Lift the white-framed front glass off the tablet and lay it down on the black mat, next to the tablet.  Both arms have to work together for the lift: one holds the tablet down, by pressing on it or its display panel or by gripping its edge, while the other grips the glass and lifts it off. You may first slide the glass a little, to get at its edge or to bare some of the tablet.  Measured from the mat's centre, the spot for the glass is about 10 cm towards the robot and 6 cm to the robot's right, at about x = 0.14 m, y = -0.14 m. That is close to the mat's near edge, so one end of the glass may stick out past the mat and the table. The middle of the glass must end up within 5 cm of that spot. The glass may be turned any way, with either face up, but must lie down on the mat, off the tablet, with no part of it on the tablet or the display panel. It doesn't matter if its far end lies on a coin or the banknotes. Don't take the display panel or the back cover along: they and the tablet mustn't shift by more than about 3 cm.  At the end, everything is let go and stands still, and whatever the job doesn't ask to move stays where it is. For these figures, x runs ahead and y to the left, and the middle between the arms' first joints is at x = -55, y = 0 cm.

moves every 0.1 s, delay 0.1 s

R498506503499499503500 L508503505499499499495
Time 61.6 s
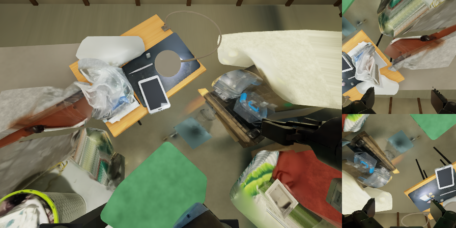C572 R562588277499588547400498501087 L380585277499587549400501497088

R495513507498498506500 L516505511498499499495
R491524513496496511500 L530510521497498498484
R489530516495495514500 L538512526496498497489
R486539521494494518492 L550518534495497495475
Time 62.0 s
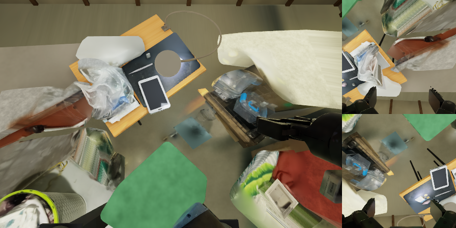C572 R560595281487589543401487497087 L389589282500589545400503495072

R484543523494493520492 L555520538494496495485
R482547525493493521489 L559524542493496495472
R481547524493492522500 L559524543493496495485
R481548524492492522492 L558527543493496494472
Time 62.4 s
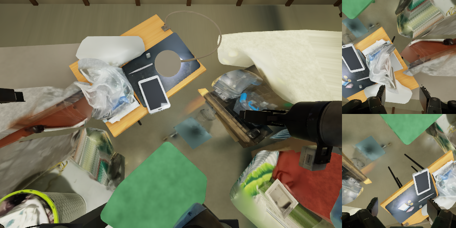C572 R555609288464586535407465492077 L407596295503592539401508491050

R481547524493492522495 L558528543494496494485
R481547523493493522492 L556530543493496494471
R481546523493493522500 L555531544494496495485
R480548523492492522493 L553534544493495495472
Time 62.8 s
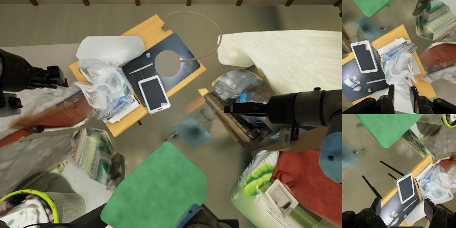C572 R547628298436573522424437488068 L430608312509595530402514484014

R480547523493492522500 L552536544494496495486
R480547522493492522492 L551539544493496494487
R480546522493493522500 L550540544493496494500
R479546522493492521492 L547544543493496495500
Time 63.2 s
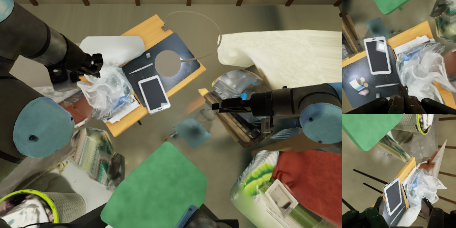C572 R541643305418557510442419488062 L446620326513596524404519478000

R479546521493493522500 L544546543493496495500
R478546520493492522492 L541550542493496495500
R478547519493493522500 L539551541493495494500
R477547517493492521492 L534556539493496495500
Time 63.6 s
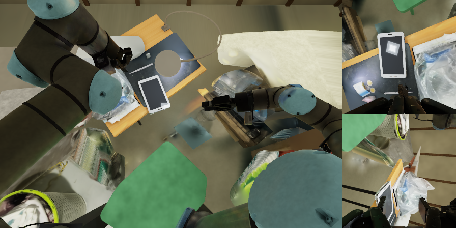C572 R533660312406533498468406492053 L462637341519597516407522471000

R476547516493493522500 L532560538494496495500
R475546514494493520493 L526563534496497496500
R474546513494494518500 L523565530498498497500
R475540508497496510494 L516560522
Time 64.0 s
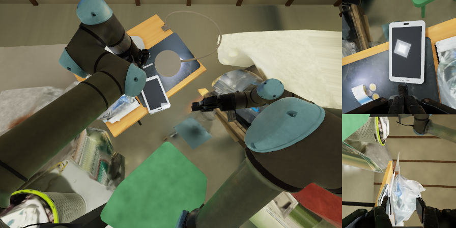C572 R525676318401506488494400498046 L473658354524597510410526465000

R477535505498498505500 L513555517
R481525501 L507541509
R485520501 L506532505
R492510500 L502516502
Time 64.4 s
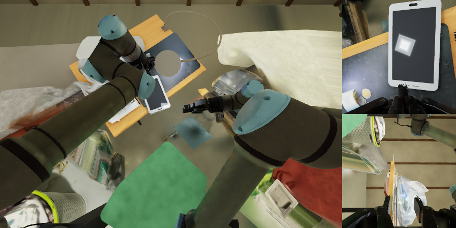C572 R517688320401499485501400501041 L477676359524597510410526465000

R496505499 L501509500
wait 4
R499500500 L500504499
R498500499 L500508498
R496499499 L500513497
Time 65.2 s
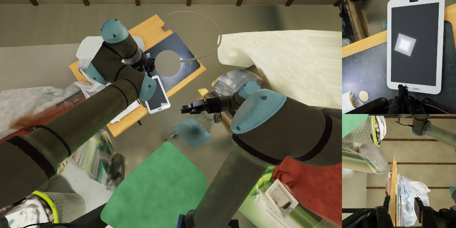C572 R516690320401499485501400501041 L477680359524596510410526465000

R495499498 L500515497
R493497498 L500515498
R493497498 L500515499
R493497498 L500513500
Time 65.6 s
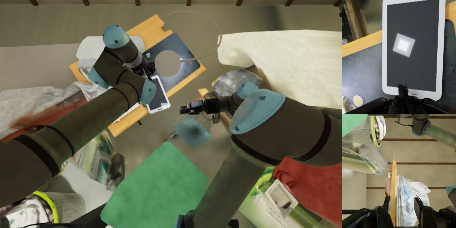C572 R513690319401499485501400501041 L477685359524596510410526465000

R495497499501501499500 L500511499
R496497499 L500508499
R497497499 L500506499
R498498500 L501504500
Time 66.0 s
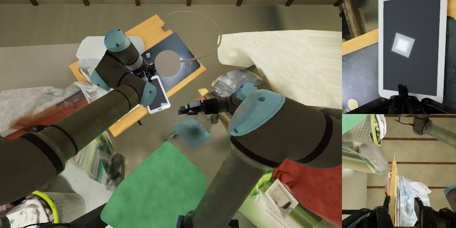C572 R512689318401500486500400500041 L477688359524596510410526465000

L501502500
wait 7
L500501500
L500502500
L500502500
L499502500
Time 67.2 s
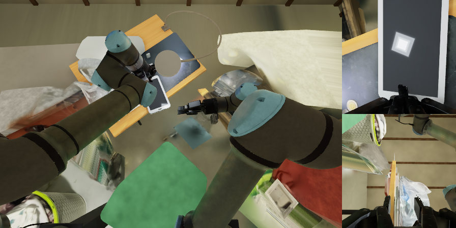C572 R511689318401500486500400500041 L477689359524596510410526465000

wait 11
L499503499
L499504499
L499503499
L499503499
L499503499
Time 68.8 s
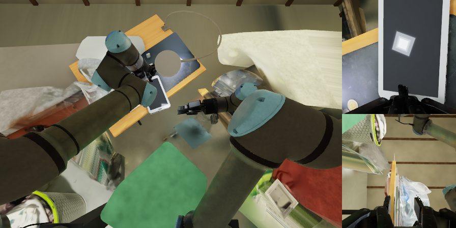C572 R511689318401500486500400500041 L477689359525596510410527465000

L499503499
L499503498
L499503498
L499503498
L499503498
L499503498
L499503498
L499503498
L499503498
L499503498
L499503498
L499503497
L499503496
L500503495
L500503495
L500503495
L500503495
